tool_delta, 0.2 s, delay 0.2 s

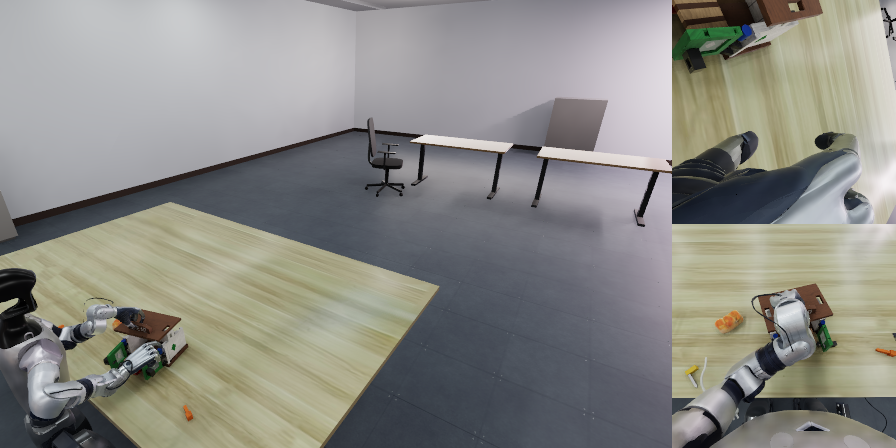R -605 894 935, 16 63 76, 54 -70 46, 41, tips -2 69 136, 0 124 134, -12 81 87, -26 81 86, -39 85 77. L -768 933 1128, 40 91 -11, 30 -1 95, 13, tips 3 81 132, 3 110 132, 12 82 88, 27 82 88, 40 85 79. Camera 1109, 0 41 91, 100 0 0

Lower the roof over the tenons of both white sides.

R500500500500500500504t500501500i500499500m500500500r500500500 L499500500500500500487t500500500i500500500m500500500r500500500l500500500
